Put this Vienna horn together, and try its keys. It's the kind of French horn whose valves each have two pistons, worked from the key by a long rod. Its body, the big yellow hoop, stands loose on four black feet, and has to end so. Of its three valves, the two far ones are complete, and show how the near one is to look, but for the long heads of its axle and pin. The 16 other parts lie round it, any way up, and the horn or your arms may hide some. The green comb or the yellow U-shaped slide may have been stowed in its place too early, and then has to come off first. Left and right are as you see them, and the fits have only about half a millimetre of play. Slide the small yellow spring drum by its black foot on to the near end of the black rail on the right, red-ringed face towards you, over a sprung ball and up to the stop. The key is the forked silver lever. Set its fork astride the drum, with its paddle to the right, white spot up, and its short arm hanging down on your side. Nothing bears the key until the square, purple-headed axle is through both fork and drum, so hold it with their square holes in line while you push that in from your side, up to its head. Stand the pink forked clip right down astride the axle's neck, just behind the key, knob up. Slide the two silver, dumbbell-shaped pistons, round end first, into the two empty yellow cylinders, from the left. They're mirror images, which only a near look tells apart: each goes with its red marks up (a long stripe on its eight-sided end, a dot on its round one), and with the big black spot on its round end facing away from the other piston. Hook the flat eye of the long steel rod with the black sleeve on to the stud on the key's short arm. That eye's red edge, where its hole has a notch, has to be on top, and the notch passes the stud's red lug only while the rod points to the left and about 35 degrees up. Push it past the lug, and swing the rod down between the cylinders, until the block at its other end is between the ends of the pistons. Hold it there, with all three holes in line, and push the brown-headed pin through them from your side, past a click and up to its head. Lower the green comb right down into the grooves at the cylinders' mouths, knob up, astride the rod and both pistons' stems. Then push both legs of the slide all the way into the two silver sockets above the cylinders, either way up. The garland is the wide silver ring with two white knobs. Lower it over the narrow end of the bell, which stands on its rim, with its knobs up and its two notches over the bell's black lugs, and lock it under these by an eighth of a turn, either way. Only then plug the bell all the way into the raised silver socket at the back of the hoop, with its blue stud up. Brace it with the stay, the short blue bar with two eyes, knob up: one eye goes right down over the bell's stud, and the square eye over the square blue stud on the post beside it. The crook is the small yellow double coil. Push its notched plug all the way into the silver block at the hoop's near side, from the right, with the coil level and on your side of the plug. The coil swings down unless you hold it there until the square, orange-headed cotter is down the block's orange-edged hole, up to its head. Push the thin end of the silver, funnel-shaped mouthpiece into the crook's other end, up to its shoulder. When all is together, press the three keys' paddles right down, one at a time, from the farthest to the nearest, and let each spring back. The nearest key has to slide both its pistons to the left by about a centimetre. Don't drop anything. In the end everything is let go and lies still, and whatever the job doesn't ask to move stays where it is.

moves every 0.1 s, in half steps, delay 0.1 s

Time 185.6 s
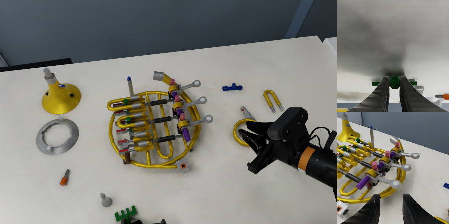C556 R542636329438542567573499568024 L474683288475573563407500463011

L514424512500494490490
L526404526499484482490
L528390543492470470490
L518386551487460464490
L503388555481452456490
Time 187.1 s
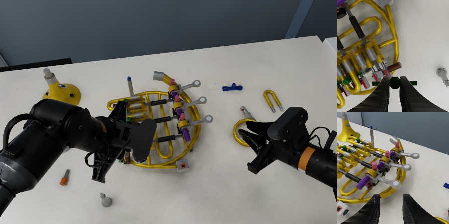C556 R542636329438542567573499568024 L476641318524595518479523405011

L507514582476456433490
L503524573480460444490
L502532563481464453490
L503540543485474467490
L504548525487480478490
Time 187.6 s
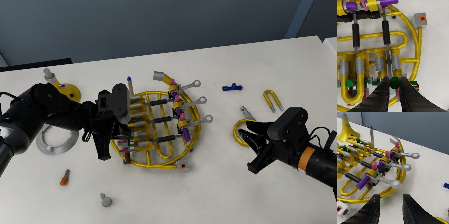C556 R542636329438542567573499568024 L475649331554583513514506401011

L504540515494488487490
L504532511499494492490
L507514509503496494490
L505500509503498494490
L505494509503498496490
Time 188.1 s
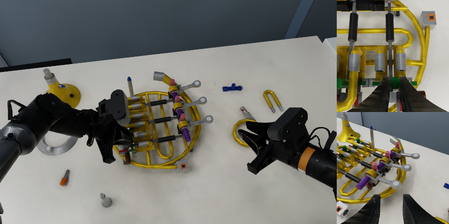C556 R542636329438542567573499568024 L475657333558581511519500402011

L505492507
L505492509
L505492509
L503492507
L503492507
L501494504
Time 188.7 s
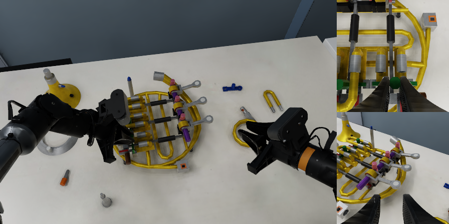C556 R542636329438542567573499568024 L475657333559580512520499402011

L501494504
L500496502
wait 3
L498500502
L497500504502498500490
L497500504
L498502502
